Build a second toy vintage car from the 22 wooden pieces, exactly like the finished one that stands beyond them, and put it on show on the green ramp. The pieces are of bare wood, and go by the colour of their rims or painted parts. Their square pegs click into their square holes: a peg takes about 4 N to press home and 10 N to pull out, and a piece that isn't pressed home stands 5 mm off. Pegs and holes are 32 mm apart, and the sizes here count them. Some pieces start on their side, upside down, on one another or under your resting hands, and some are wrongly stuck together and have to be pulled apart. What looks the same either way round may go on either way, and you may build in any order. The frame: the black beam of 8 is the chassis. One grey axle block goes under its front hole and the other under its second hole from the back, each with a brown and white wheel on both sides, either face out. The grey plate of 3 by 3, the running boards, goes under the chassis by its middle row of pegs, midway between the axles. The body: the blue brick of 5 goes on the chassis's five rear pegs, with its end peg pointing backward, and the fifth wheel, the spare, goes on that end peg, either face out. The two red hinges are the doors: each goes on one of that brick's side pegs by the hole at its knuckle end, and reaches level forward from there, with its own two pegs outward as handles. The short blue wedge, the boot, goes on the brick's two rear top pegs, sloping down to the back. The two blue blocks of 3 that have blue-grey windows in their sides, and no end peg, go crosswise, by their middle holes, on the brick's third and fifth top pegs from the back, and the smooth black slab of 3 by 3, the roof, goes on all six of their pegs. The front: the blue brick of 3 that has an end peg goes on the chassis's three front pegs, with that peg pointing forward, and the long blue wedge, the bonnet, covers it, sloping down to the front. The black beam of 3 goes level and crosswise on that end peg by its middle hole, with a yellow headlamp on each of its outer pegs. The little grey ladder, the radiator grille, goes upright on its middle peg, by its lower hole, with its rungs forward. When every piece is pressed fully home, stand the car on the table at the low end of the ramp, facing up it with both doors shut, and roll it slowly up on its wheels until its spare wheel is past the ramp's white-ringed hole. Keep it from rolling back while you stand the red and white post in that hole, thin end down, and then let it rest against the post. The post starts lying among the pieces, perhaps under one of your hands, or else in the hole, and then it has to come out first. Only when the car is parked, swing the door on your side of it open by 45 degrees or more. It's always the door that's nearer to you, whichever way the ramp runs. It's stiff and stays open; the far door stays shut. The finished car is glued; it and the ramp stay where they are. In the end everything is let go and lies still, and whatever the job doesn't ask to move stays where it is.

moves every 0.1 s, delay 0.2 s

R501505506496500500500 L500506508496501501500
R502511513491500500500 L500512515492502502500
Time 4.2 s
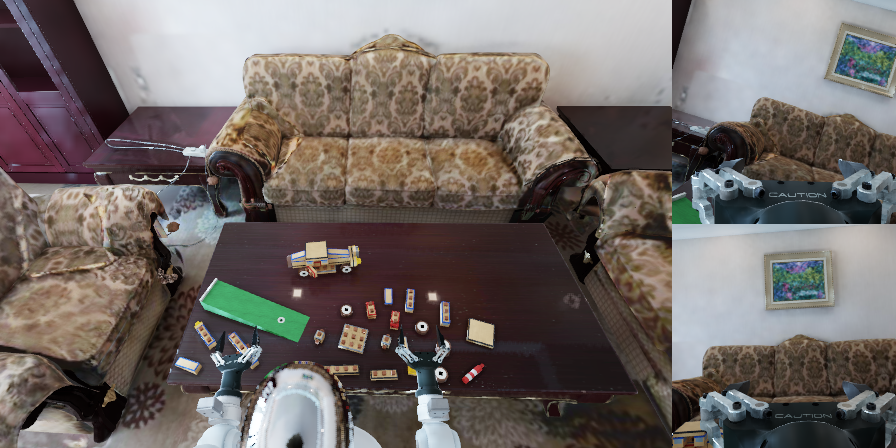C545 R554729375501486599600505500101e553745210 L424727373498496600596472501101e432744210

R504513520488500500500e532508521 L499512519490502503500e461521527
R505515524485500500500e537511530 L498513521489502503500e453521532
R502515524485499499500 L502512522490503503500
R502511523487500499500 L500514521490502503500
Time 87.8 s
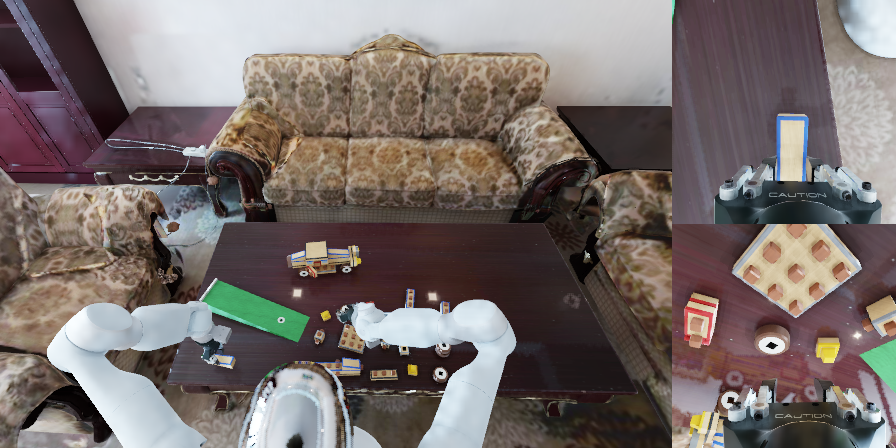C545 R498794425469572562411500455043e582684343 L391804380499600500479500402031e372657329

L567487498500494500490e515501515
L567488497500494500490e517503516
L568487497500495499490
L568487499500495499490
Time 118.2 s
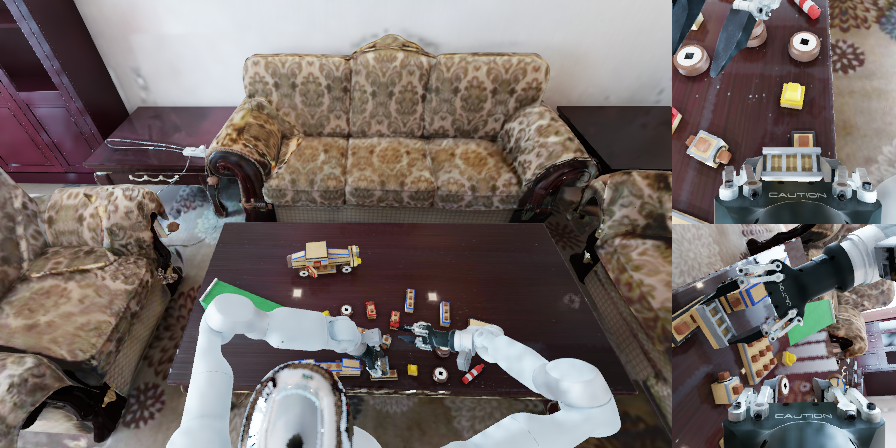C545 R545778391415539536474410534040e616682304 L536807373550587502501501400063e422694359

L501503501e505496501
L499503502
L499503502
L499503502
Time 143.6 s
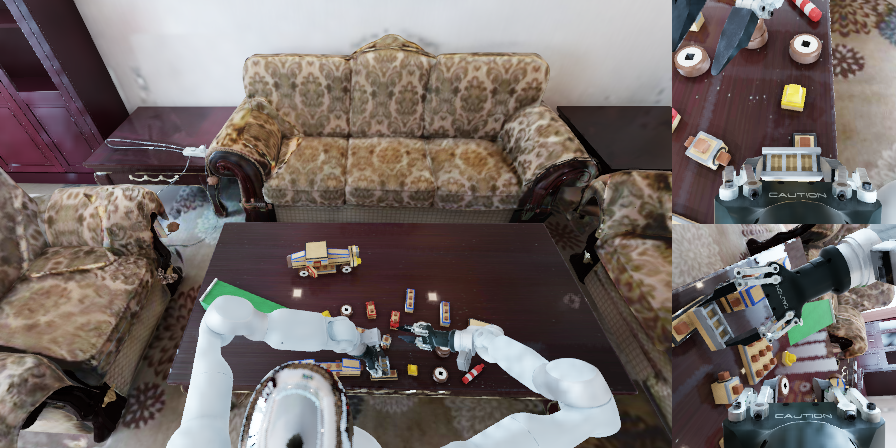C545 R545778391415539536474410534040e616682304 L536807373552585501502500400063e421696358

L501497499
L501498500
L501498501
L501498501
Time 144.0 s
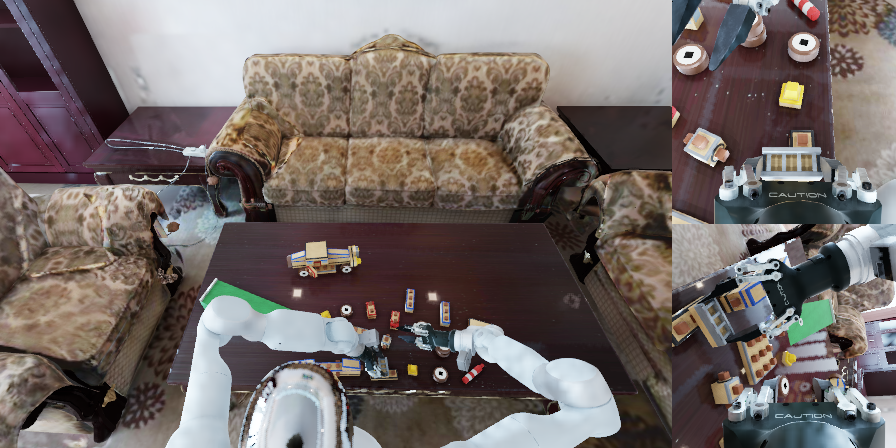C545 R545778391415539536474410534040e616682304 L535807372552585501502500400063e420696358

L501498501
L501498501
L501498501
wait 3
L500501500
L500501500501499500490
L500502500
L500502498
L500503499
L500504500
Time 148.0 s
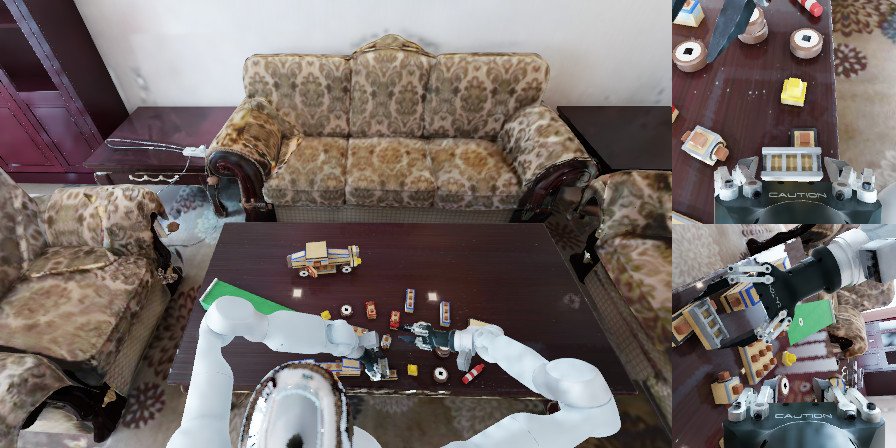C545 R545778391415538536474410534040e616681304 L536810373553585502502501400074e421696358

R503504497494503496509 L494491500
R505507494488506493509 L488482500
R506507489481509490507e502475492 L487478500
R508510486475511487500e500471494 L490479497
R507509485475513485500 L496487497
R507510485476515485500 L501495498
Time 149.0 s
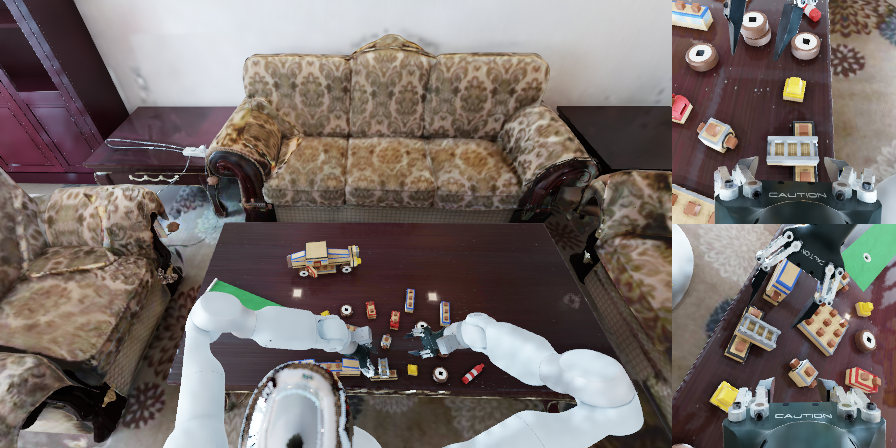C545 R553788383447581526472455584049e615666302 L530803373553585502503501400074e415691358

R507510487485516485500e491493514
R509513484483521482500e488494521
R505512484485521482500
R506512485486520481500
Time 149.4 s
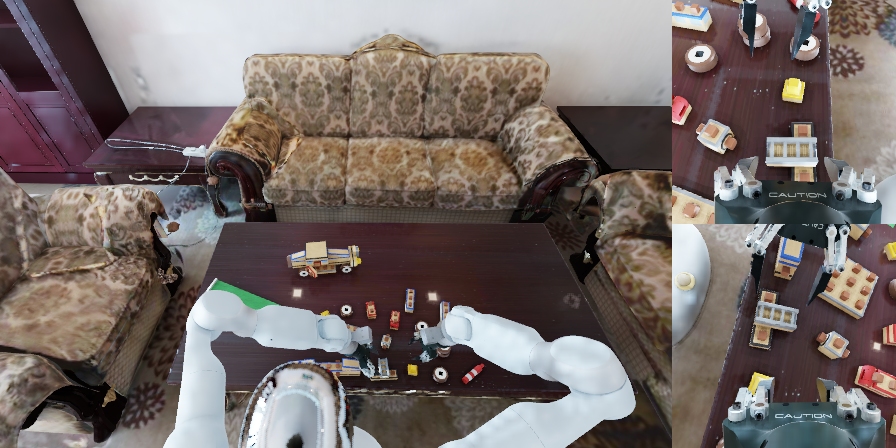C545 R558792378471594516488480597049e611661308 L530802373553585502503501400074e416689358

R506514487489515485500
R503514491493510489500
R504517496496506494500
R500518500 Le503494501
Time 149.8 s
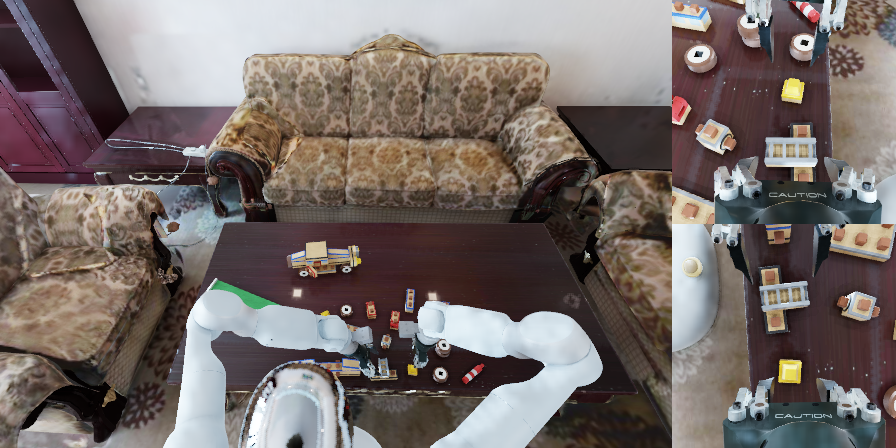C545 R560798373497600502512498599049e603660320 L530802373552585502503501400074e416689358

R501511501e493501508 Le503494501
R500504500e495496505
hold
hold
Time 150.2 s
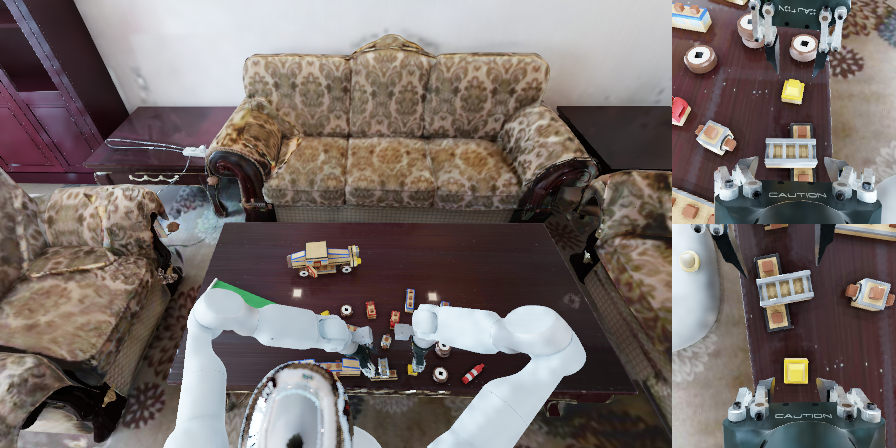C545 R560803372500600499515501599049e600662325 L530802373553585502503501400074e417688358

hold
hold
hold
hold
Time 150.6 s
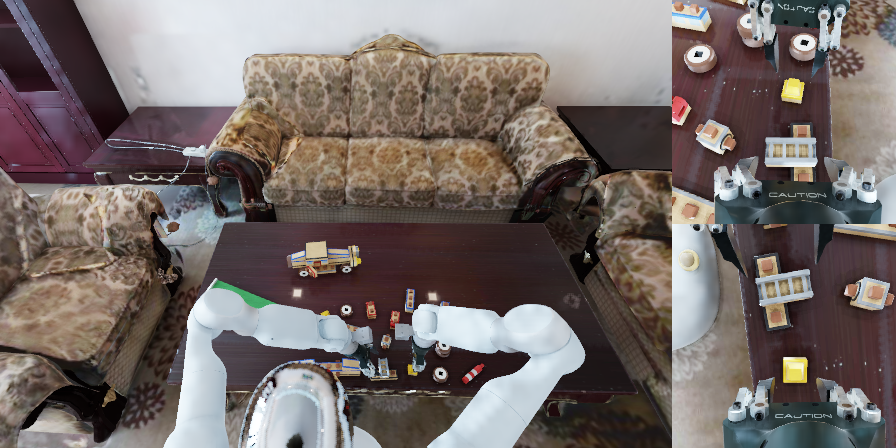C545 R561803372500600500515500599049e599662325 L530802373552585502503501400074e417688358

hold
R499508500
R499515500
R499512499
R499510500
R498511501501500501500e492500509
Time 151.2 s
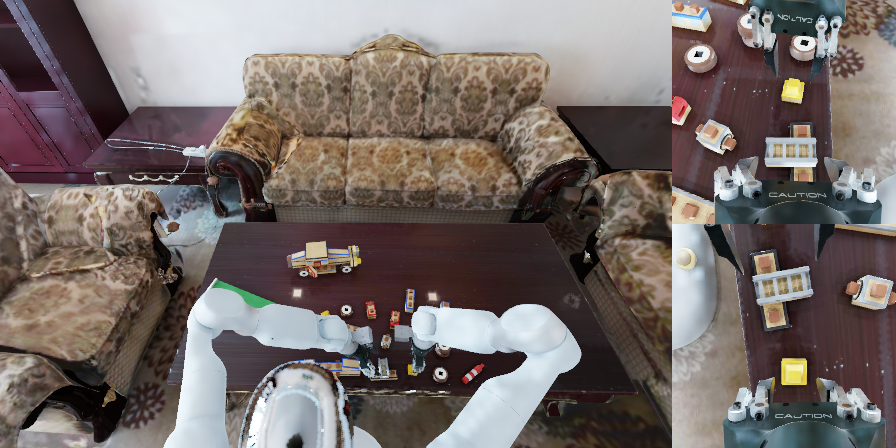C545 R561806372501600500515500599049e598663327 L530802373553585502503501400074e417688358

R498512499e490499509
R502508498
R501507500
R500508498
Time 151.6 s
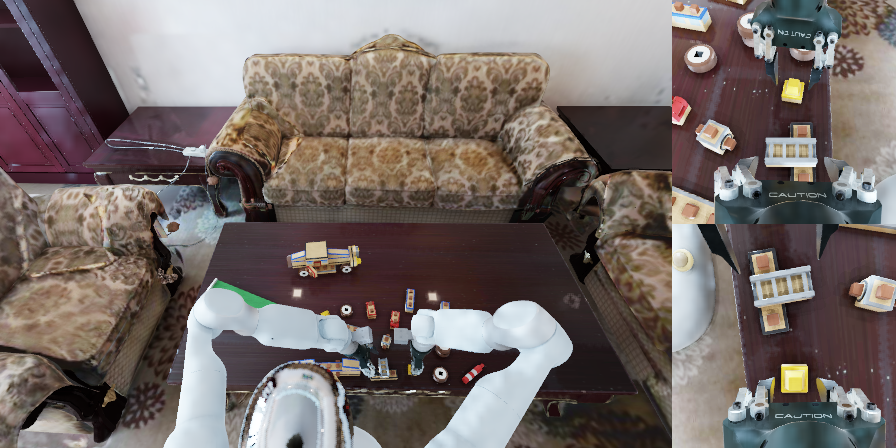C545 R560810373500600501515499599049e596664329 L530802373553585502503501400074e417688358

R500508499
R500508499e491500508
R499505500500500500460e492498507
R501501499499500499460
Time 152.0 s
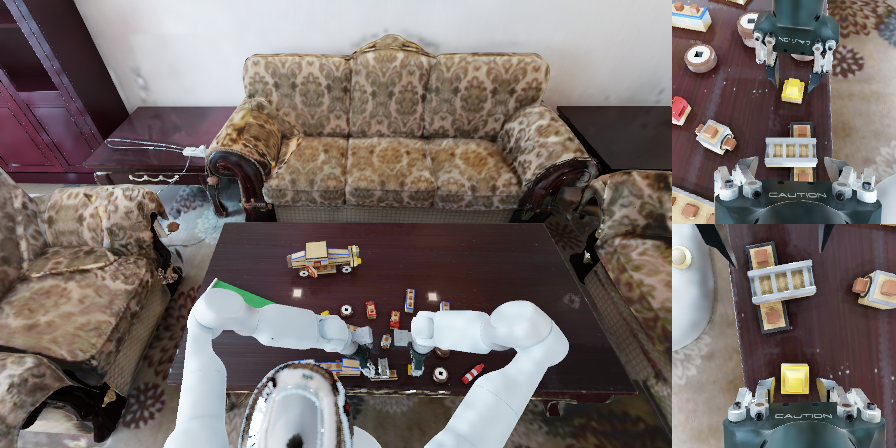C545 R560813372499600501515499599049e595665331 L530802373553585502503501400074e417688358

R501500500500500500462
R500500500500500500470
R500500499500500500470
R500500499500500500470
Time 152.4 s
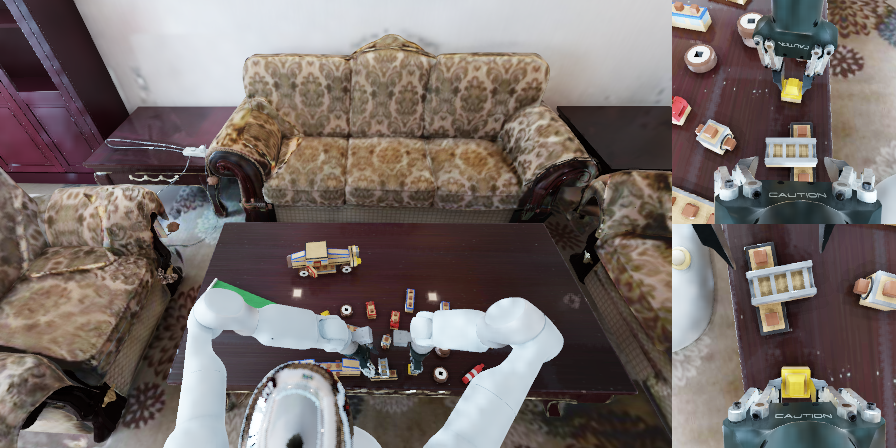C545 R560814372500600500515500599030e593665332 L530802373553585502503501400074e417687358

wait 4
R495489499500498500490 L491495500
R489479498500496500490 L482491501
R478477496500494500490 L477489502
R473481494500492500490 L478491500
R473485494499492500490e483483508 L482492500
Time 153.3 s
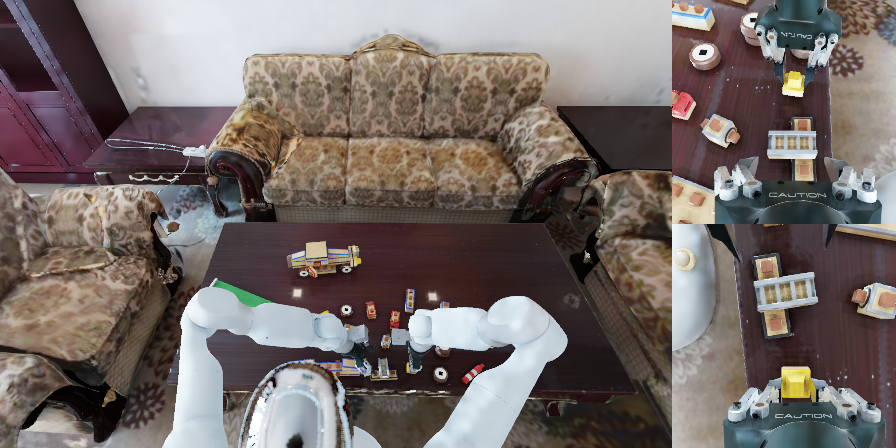C545 R558809372500600501512499599031e593661332 L526800373553585503503501400074e413685358

R479488495499494500490e482484509 L485493500
R490493497500497500490 L492496500
R492498497500497499490 L492497499
R489499497500497499490 L491496499
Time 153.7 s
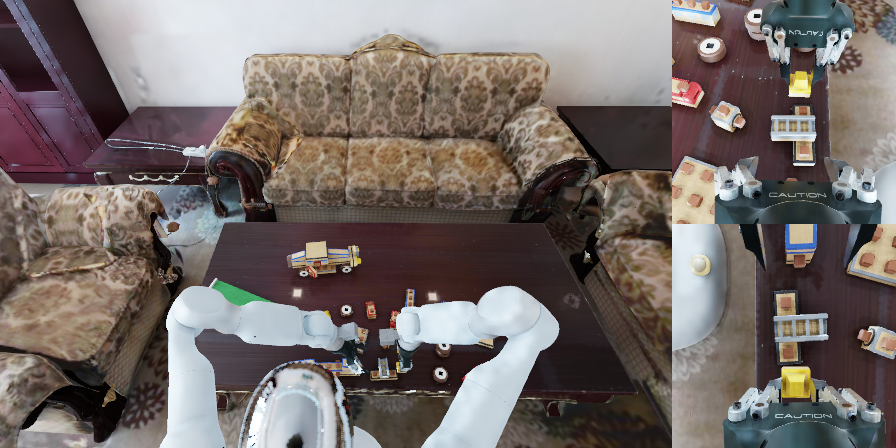C545 R548803370500600500502500600031e587655334 L519797373553585503503501400074e407681356

R487499497500496500490 L490496501e496488498
R490499497e485492507 L493497501e499488499
R494503499e484493508 L495499500
R499506500 L499500498
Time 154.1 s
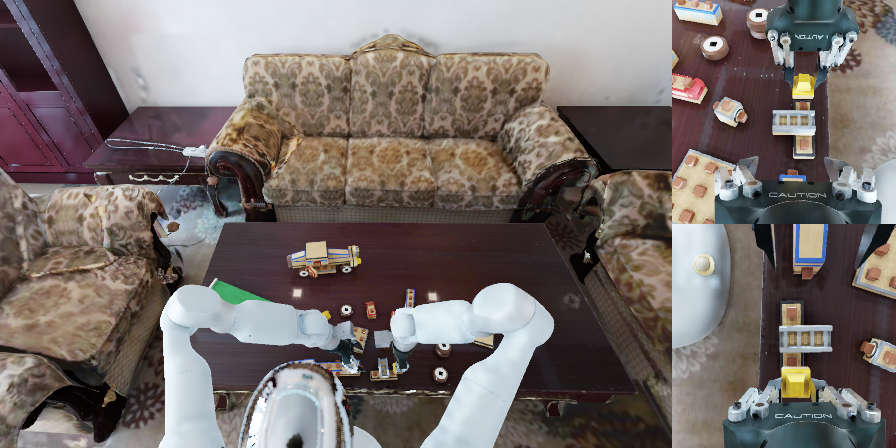C545 R545803369501600501499499600031e585654335 L516795374553585503503501400074e405679355

R501508499
R500508499
R500506499
R500503499e492498504
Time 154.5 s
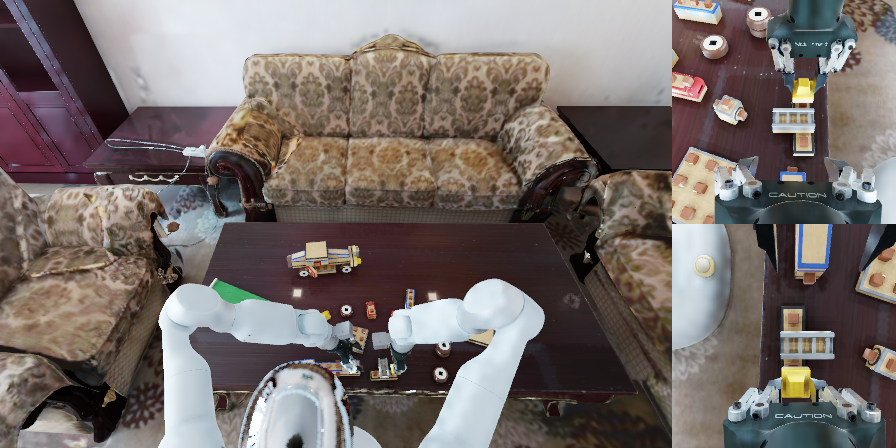C545 R544804369501600501498499600031e581653338 L516795373553585503502501400074e405677355

R499501500e492496504 Le503495501
Le503495501
hold
hold
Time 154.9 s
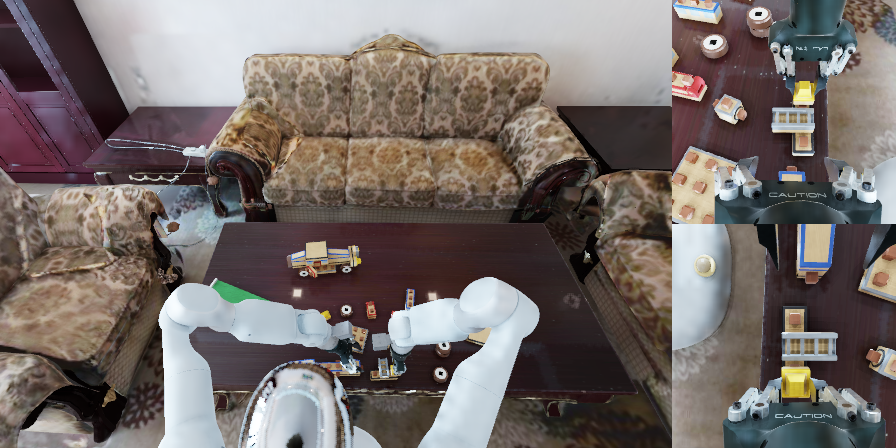C545 R543806369501600500498500600031e579653339 L515795373553585502503501400074e405677355

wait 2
R498502499
R495504499500499501490
R494504499
R496502500
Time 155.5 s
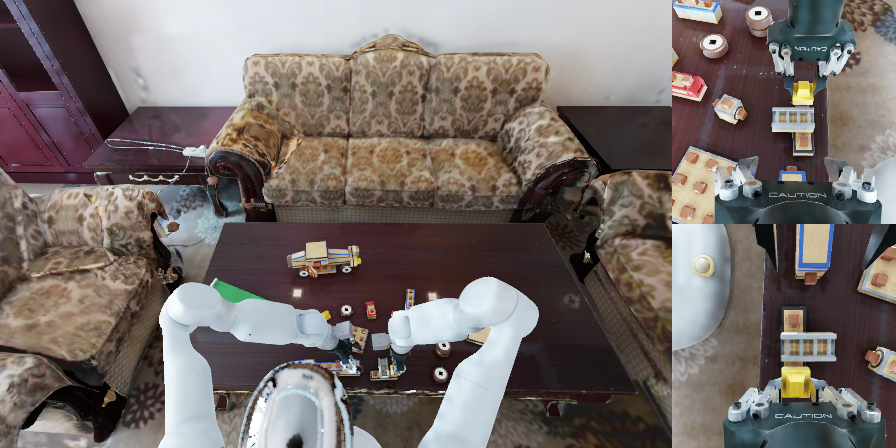C545 R543806369500600501498499600031e579653339 L515795373552585502503501400074e406676355

hold
hold
hold
hold
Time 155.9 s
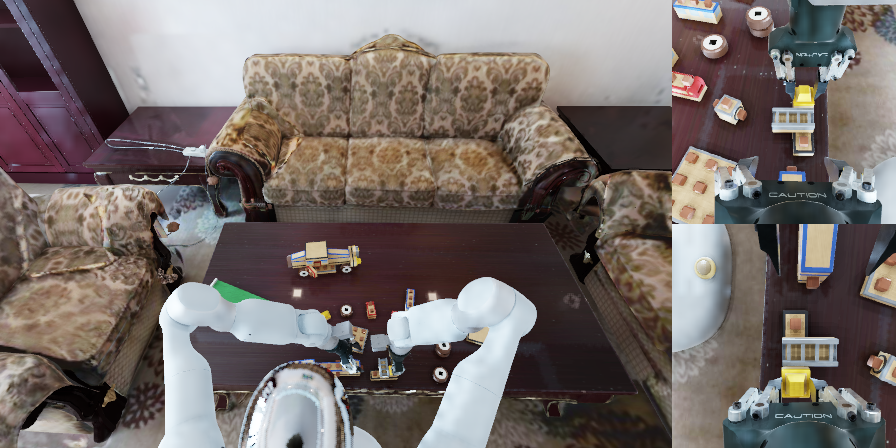C545 R542807369500600501497499600031e579654339 L515795373553585502503501400074e406676355

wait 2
R501501499
R501502499500500499490
R501502499
R500502499
R500502500e492497504
R500502500e490496504
R502502500
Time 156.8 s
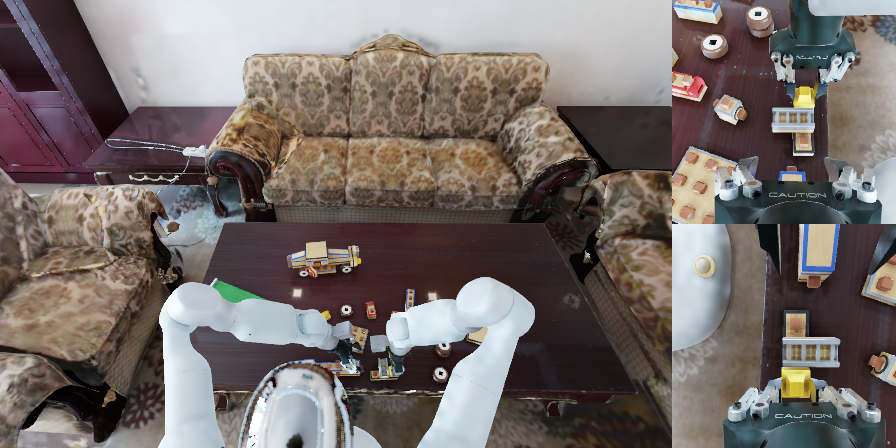C545 R542808369500600501497499600031e578655340 L515795373553585502503501400074e406676355

R502502501
hold
hold
hold
